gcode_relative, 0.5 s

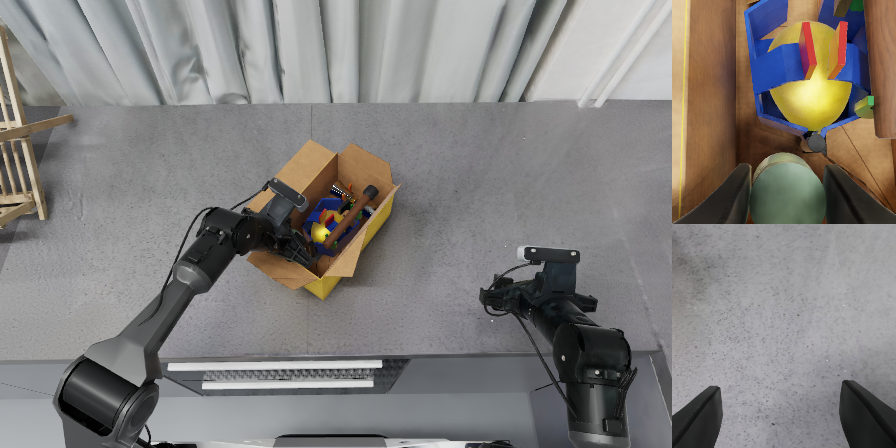R 262 -307 181, 66 -3 -75, -7 -100 -2, 63. L 386 70 93, 37 -33 -87, -64 -77 2, 36. Camera 6 -14 864, 47 0 -88, 0 -100 0

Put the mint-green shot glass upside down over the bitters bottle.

T1 G91 G1 X0.0 Y-1.0 Z0.0 A-0.1 B0.0 C-0.1 S64.4
T2 G91 G1 X2.0 Y-1.5 Z-3.9 A-0.4 B0.3 C0.4 S31.1
